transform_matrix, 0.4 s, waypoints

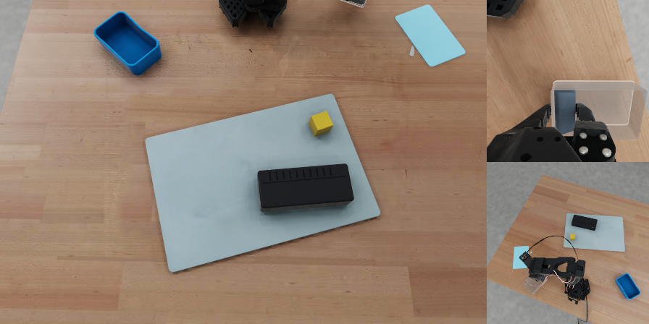R -36 159 41, 1 -1 -100, -92 39 -1, 23. Camera 413 -6 469, -33 -1 -94, -2 100 -1
matrix: -0.387 -0.922 0.010 -0.036 -0.922 0.387 -0.012 0.159 0.008 -0.014 -1.000 0.041; gripper: 0.023

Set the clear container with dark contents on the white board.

matrix: -0.523 -0.853 0.009 -0.005 -0.853 0.522 -0.011 0.164 0.005 -0.013 -1.000 0.074; gripper: 0.000
